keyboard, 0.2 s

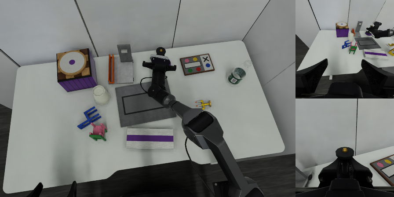R 59 775 530, 9 16 98, 99 8 -11, 17. L -275 641 -36, -1 54 84, 100 -4 4, 100. Camera 860, 0 93 37, 100 0 0

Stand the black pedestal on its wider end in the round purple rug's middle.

R> a2 f6 s2 l1 x15
